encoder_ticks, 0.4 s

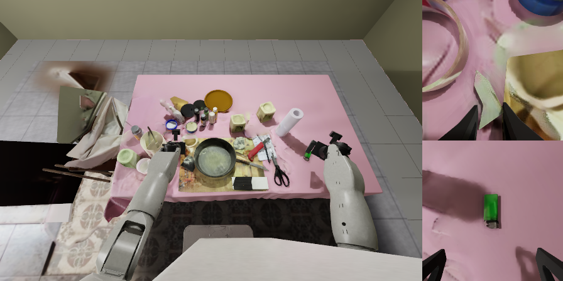R joints 7 -16 -13 91 -51 -54 -38, 498 -488 144, 38 -25 -89, -55 -83 0, 89. L joints 7 14 -16 -66 24 39 -8, 594 243 15, 51 -3 -86, -3 -100 1, 24. Torso joints -130. Base. Head 0 62. Camera 157 62 929, 46 -1 -89, -1 -100 1
2123,1862,1902,3082,1470,1432,1612,89,2124,2211,1868,1295,2324,2488,1959,24,-130,0,0,2048,2048,2757

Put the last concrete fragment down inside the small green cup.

2123,1862,1902,3082,1470,1432,1612,89,2122,2211,1869,1284,2323,2499,1956,20,-130,0,0,2048,2048,2758
